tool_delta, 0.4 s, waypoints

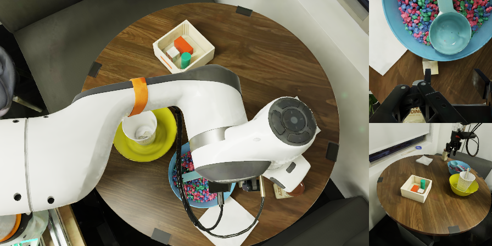R 139 715 124, -1 100 0, -4 0 100, 58. Camera 827, 0 95 31, 100 0 0

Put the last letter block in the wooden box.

R473474514500499489499
